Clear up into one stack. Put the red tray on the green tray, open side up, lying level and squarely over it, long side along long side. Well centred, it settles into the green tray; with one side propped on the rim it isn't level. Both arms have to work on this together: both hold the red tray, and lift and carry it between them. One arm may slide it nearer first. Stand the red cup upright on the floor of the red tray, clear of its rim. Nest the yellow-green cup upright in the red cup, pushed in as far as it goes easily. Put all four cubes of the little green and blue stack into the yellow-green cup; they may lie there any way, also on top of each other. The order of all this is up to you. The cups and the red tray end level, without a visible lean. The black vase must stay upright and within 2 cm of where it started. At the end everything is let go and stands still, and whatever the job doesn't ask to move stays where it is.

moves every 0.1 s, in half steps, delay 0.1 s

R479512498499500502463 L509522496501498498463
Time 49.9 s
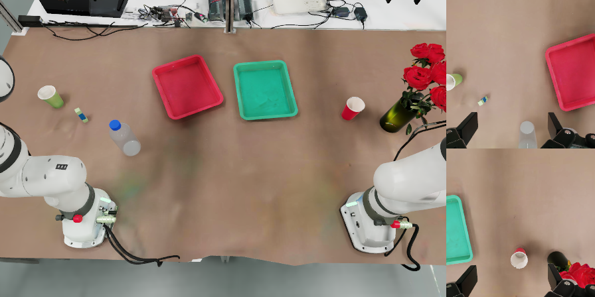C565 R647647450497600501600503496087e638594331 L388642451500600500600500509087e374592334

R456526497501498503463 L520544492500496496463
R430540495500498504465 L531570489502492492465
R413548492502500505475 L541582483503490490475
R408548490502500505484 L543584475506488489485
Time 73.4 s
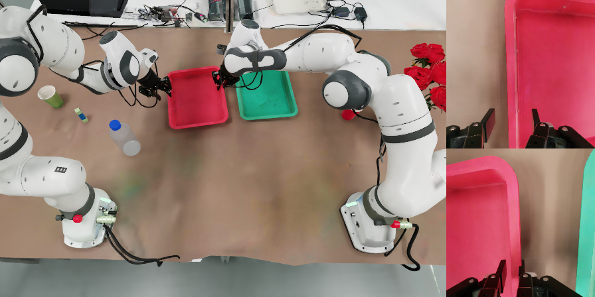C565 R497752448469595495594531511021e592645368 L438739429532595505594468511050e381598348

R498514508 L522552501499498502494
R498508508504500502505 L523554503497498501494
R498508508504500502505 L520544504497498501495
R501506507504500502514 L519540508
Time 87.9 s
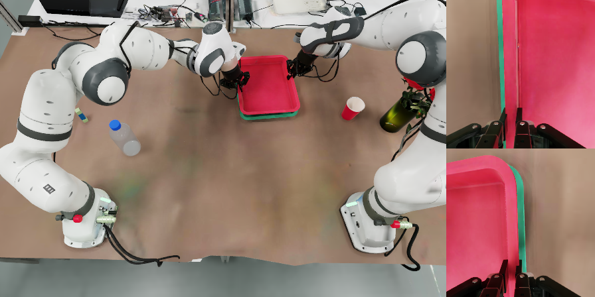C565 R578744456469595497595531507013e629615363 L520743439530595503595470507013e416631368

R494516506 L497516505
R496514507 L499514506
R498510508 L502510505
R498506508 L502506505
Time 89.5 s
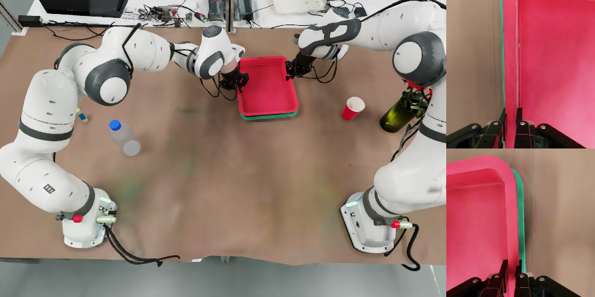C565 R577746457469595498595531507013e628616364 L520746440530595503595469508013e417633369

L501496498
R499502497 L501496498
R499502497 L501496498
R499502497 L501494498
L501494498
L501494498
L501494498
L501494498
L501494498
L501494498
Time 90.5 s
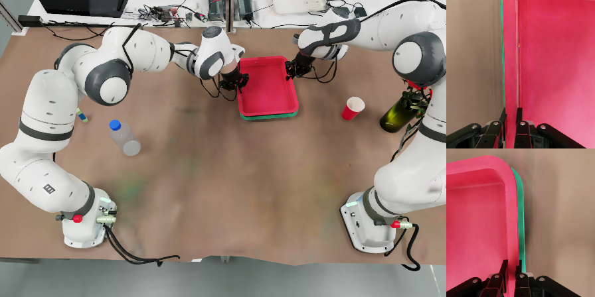C565 R577746457470595498595530508012e628617364 L520747440530595503595469508013e417633369

L501494498
R501506498 L502496496
R501510498498500499490 L502500496
R503514499 L504502497
R504516500497498501490 L504502497
R504514500 L505506498
R506512501 L506508501
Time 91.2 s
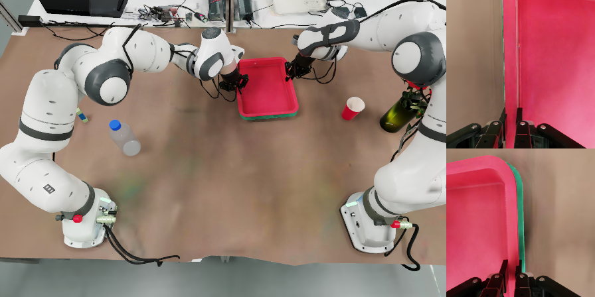C565 R577747457470595498595530507012e628617365 L519747440531595503595469508013e417633369

R506510501 L506508501
R506508501 L506506501
R506506501 L506504501
R506504501 L506502501
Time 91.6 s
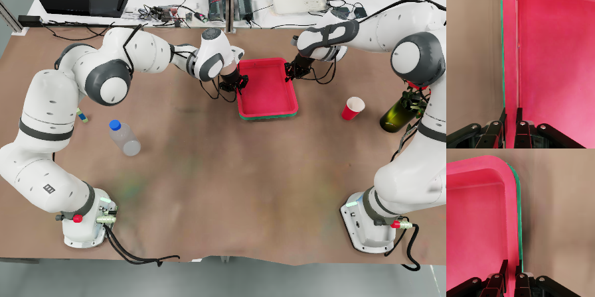C565 R577748457470595497595530507013e628618365 L519748439531595503595469508013e417633369

R506504501 L506502501
R506504501 L506502501
R506504501 L506502501
R506502501 L504502500
R504502500 L504502500
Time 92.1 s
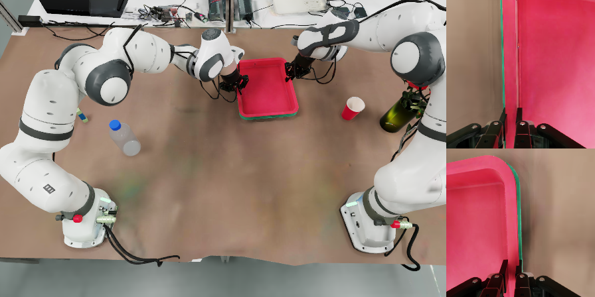C565 R577748457470595497595531508013e628618366 L520748440531595503595469508013e417633369

R503502499
R504502497
R504502497
R504502497
R504502497
R504502497
R504502497
hold
R503502499500500500538 L502502501498500499537
R503502499500500500538 L502502501498500499537
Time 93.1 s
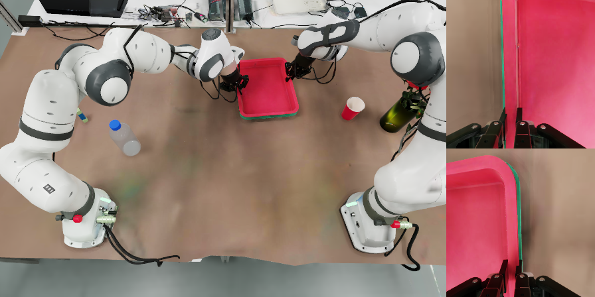C565 R577748457469595497595531508013e628618366 L520748440531595504595469508013e417633369

R501502498500500500536 L500502500498500499537
R498496499500500500528 L497502501497500501528
R496490503503500499519 L496502500499500502519
R494486503503498499511 L495502502499500502510
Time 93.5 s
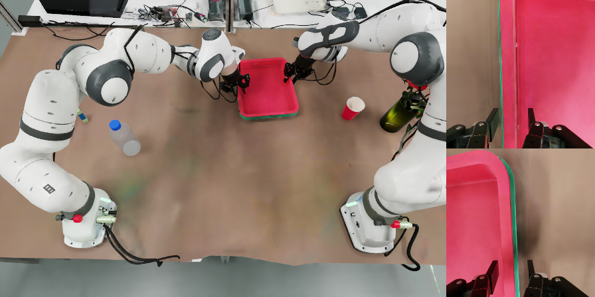C565 R578750456470595496595531507044e628619366 L521748439532595503594468508045e417634369

R494486503 L496500500
R494486503 L496500500
R494486503 L496500500
R494486503 L496502500
R495488502 L494502499
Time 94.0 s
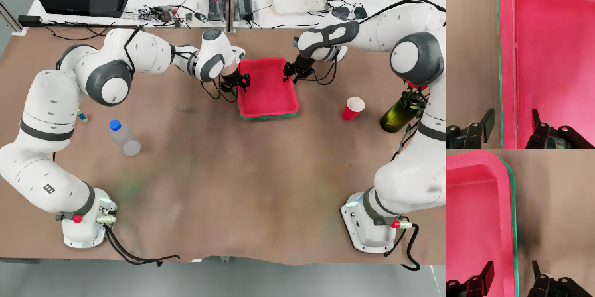C565 R578750457470595496595530508051e628619366 L521748440532595503594468508050e417634369

R494490499 L494502499
R495492497 L494500499
R497492496 L496500500
R504470497 L487478500
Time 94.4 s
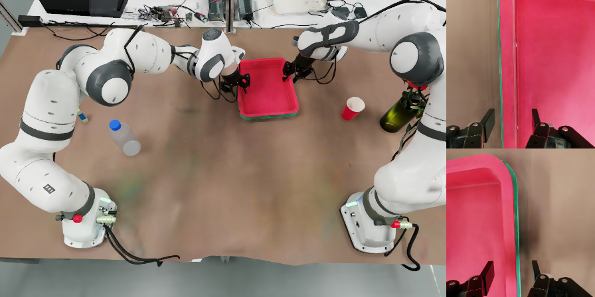C565 R578749457470595496595531508051e628619366 L521748440532595503594468508050e417634369

R513448498 L479454498
R527414496 L462418495
R540386492 L444386491
R561384478499496497500 L407384480497498505500
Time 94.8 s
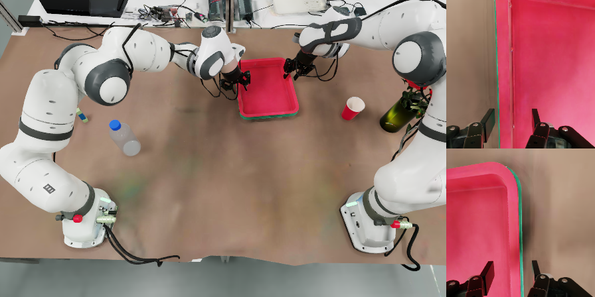C565 R579743458470595497595531509051e629616364 L521743441533594504594467509050e416631368

R574394462498488495500 L372392468496498507500
R576426447497480489500 L354426459494496511500
R574454437497474485500 L349454451494496511500
R562472438497472485500 L359474450494498511500
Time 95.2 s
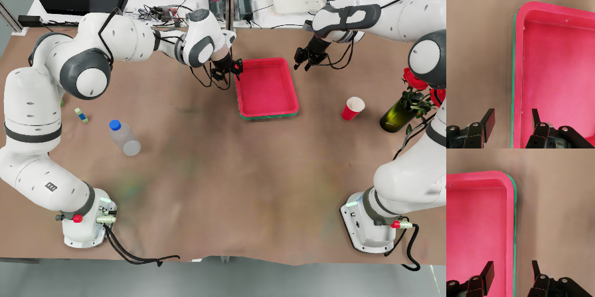C565 R588728456473596494595528515051e631609357 L510729442532595505594467512050e408620364

R562482435497470485537 L366484449494498511492
R564484435497468485537 L370486451497498510492
R566484435497470485535 L377486455498498508494
R570480433497468485526 L376484457498498508500
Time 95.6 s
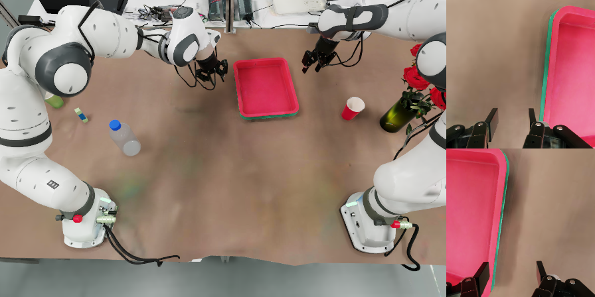C565 R597726449482598489593521529066e632605352 L494727439528596504595472516042e401611360

R571478431499468486518 L374482460499498506500
R567478434498470487509 L377482462501498507500
R568478432498470487500 L376482461501496507500
R569478430499468486500 L376482461501496507500
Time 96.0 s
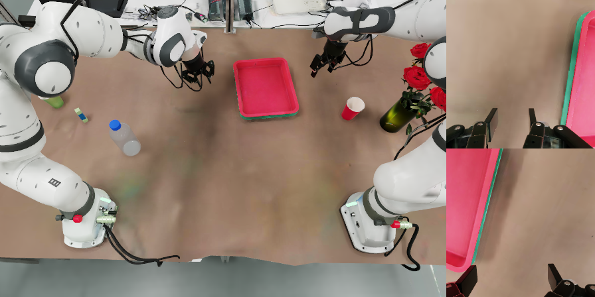C565 R606724442491598485589515544087e633602347 L480726436525597503595475520042e395605355

R567480434499468486500 L380482461502496505500
R565480433499468486500 L377482462502496505500
R566480431499468486500 L375482463502496505500
R564480435498468487500 L378482465502496505500
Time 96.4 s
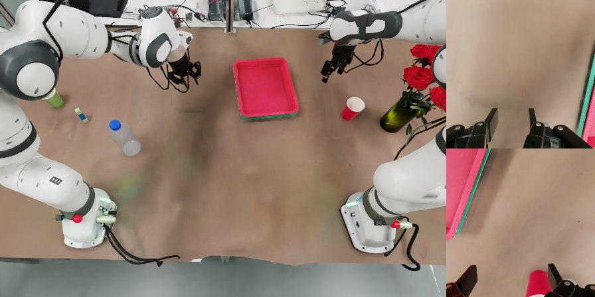C565 R616721434501598483581509557087e633598341 L466725433523597503595477523042e390600349

R563482436498468487500 L377482464501496507500
R560484439499468486500 L377482462501496507500
R556488441499468486500 L380484461501498507500
R551492443498470487500 L379484459499498506500
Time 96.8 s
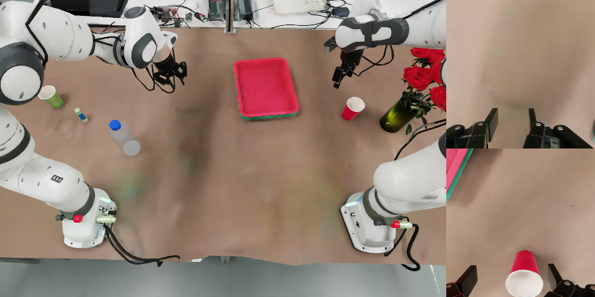C565 R625720427512598482571505570087e634596335 L452723432520598504594480527042e386597343

R549496447499470488500 L379484456499496506500
R547498450499472488500 L383484456498496508500
R546516452501480494500 L382482453496496507500
R544534455502488496500 L382482453496498507500
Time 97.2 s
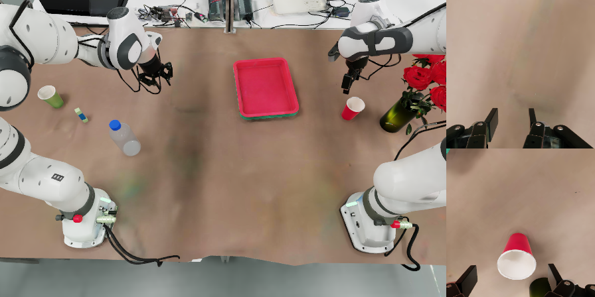C565 R632720421521596481561502579087e633594331 L438722430517598504594482530042e382594337

R543546462504494500500 L384482454497498505500
R533550472506496501500 L384484454497498505500
R521546482507496504500 L382484453496496507500
R510538490507496504500 L388484452496496507500
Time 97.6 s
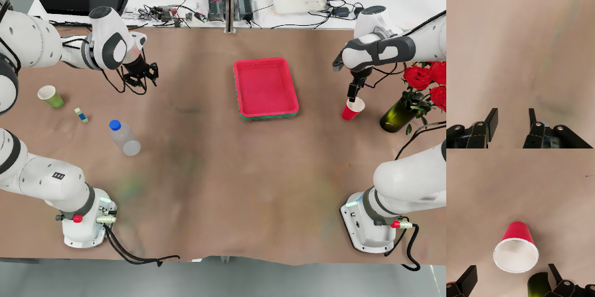C565 R638725415523595481559502581087e634593329 L423721428515599504593485533042e378592331

R502526496507498504500 L388484452496498507500
R499518502505498503500 L385486452498498508500
R497512505505498503500 L387486453498498508500
R499510506505498503500 L385486452498498508500
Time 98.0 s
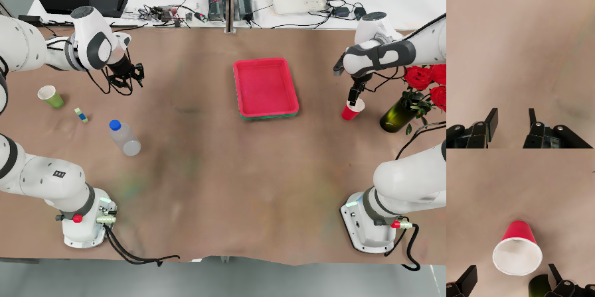C565 R639728414523595481558502581087e634593329 L410719426513599504592487537042e376591325

R499510506505498503500 L385486452498498508500
R499510506505500503500 L389488452497498510500
R499510506505500503500 L388488452497498510500
R499510506505500503500 L389488452495498509500
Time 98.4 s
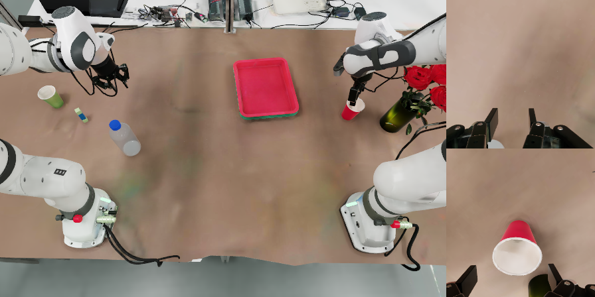C565 R639728414523595481558502582087e634593329 L395718424510599504591489541042e373590320

R496510507505500503500 L392488452496500507500
R496510507505500503500 L392488452496500507500
R497510505 L392488452496498507500
R498508504 L397490450496498507500
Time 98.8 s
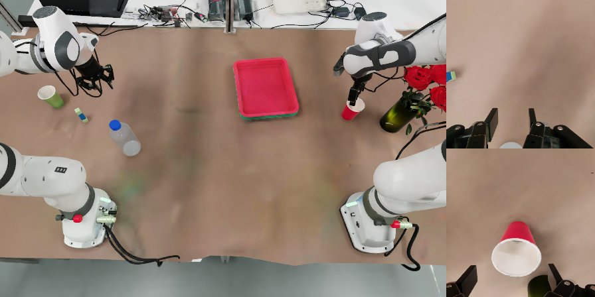C565 R639728414523596482558501582087e634593329 L381716422507600503590492544042e372590316

R498508504 L397490450496498507500
R499508502 L397490450496498507500
R499506502 L401490452496500507500
R499504502 L399496451496498507500
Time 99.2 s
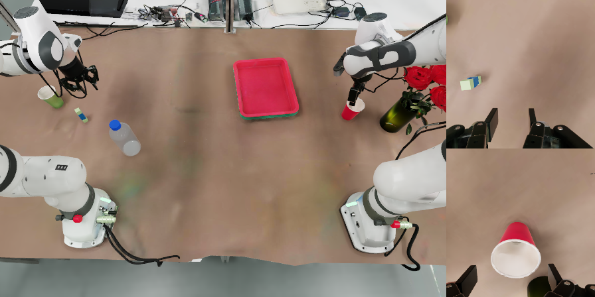C565 R639729414523596483558501582087e635593329 L366715419504600503588495547042e370589313

R497504501 L399502451495496509500
R497504501 L404506451494496508500
R497504501 L422522454494500506500
R497504501 L441534457495502504500
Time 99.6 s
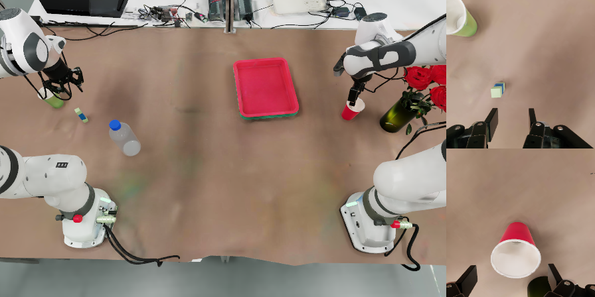C565 R639729414523596483558501582087e635593329 L352715417501600502586498551042e369589312

R496504503 L458544464496504503500
R499504502 L468546471
L471544478
L476532481
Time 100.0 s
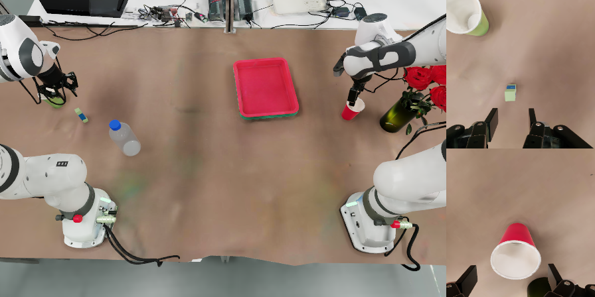C565 R639729414523596483558501582087e635593329 L346719414500600501585499552042e369590314

L483528482
L487526482
L490528481
L490530481
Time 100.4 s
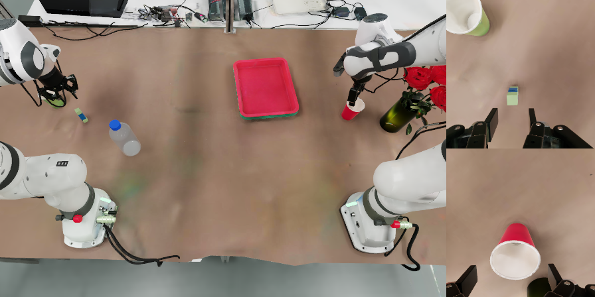C565 R639729414522596484558501582087e635593329 L345722414500600501585500552042e368590317

L490530481
L490526481
L490520481
L490514481
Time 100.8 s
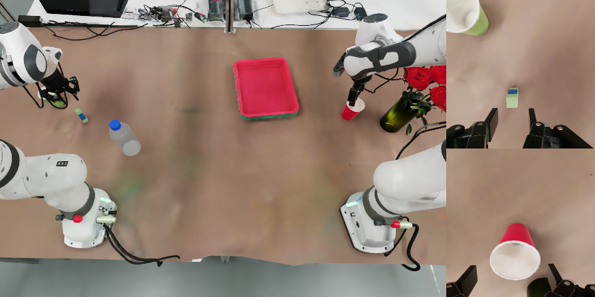C565 R639729414522596484558500582087e635593329 L345725414500600501586500552042e368590319

L490512481
L491510479
L492508482
L494506486
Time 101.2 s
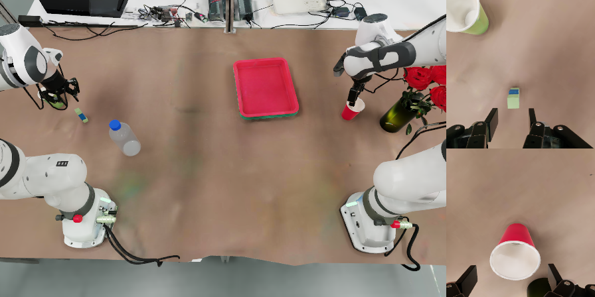C565 R639729414522596484558501582087e635593329 L344726414500600500586500551042e368590319

L494504486
L494504486
L494504486
L494504486
L494504486
L495502488
L498500492
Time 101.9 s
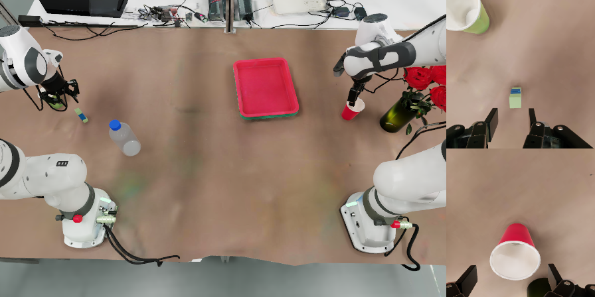C565 R639729414522596484558501582087e635593329 L344727413499600500586500550042e368590319

L500496496
L501494498
L501494498
L501494498
L501494498
L501494498
L501494498
L502496496
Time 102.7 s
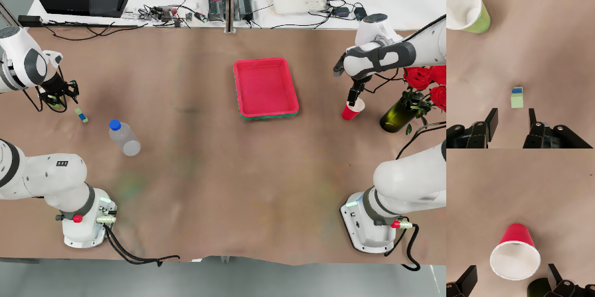C565 R639729414522596484558501582087e635593329 L343727412499600500587501550042e368590319

L502496496
hold
hold
hold
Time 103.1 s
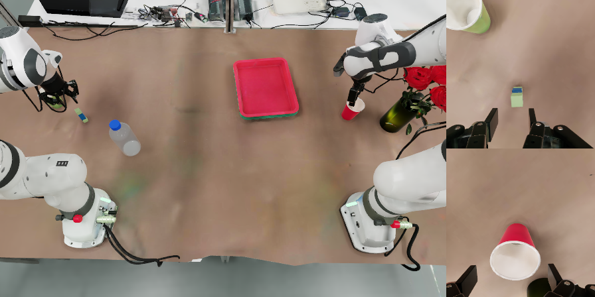C565 R639729414522596484558501582087e635594330 L344726412499600501587500550042e368590318

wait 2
R504518497 L502518501498496499500
R506536497 L503534504498492499500
R511550492 L502550505498490499500
R514556491 L502564508498488499500
R518554492 L503570511498488499500
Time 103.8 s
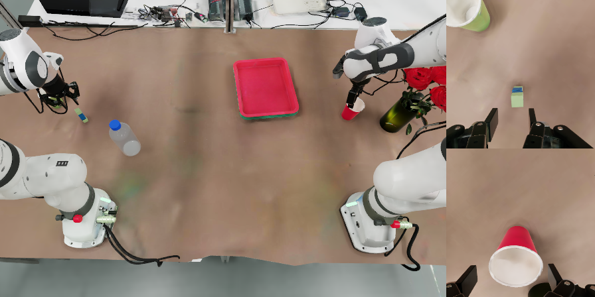C565 R639734414521596483558501582087e635594332 L344729411499600501587501550042e367590320

R520548492 L503568511498490499500
R518532496 L505552512499490497500
R514518499 L505546512499490497500
R512506499 L505540512499492497500
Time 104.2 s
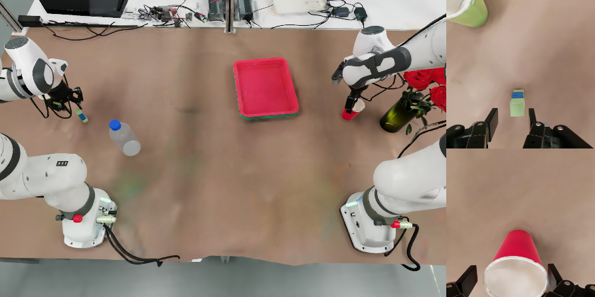C565 R640740413520596483558503582087e636596336 L343737411499600500586501551042e367591326

R511500501503498495500 L505538512499492497500
R511498501503498495500 L505534512499492497500
R511498501503500495500 L505532512501494498500
R510498498 L507532513501494498500
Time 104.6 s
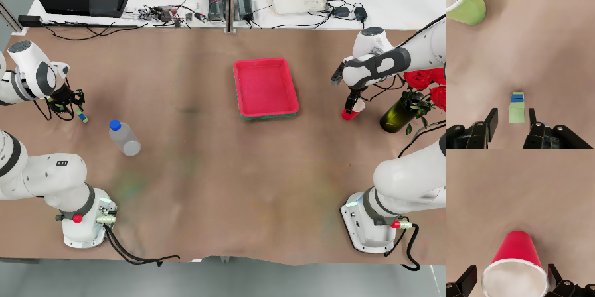C565 R640741413520596483558502582087e636596336 L343740411499600500585501552042e366591330

R510498498 L508532511501494498500
R510498498 L509532509499494497500
R510498498 L509528509499494497500
R510498498 L509522509
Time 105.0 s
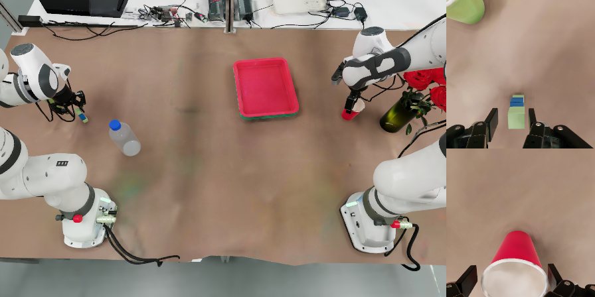C565 R641741413520596483558502582087e636596336 L343743411499600500585501553042e366592332

R508498498 L508516511
R505498498 L508514511
R501498498 L508512511
R498496499 L508512511
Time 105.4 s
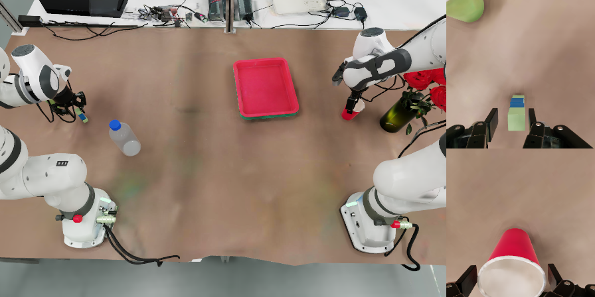C565 R642741413522596484558501581087e636596336 L343744411499600500585501553042e365592333

R498496499 L508512511
R498496499 L508512511
R498496499 L508512511
R498496499 L508512511
R496496498 L508508511
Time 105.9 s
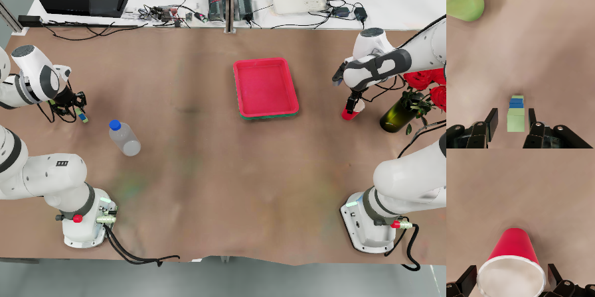C565 R642741413522596484558500581087e636596336 L343744411499600500584500554042e365592334

R498496499 L504504509
R498496499 L502502508
R501496498 L502500508
R501496498 L502500508
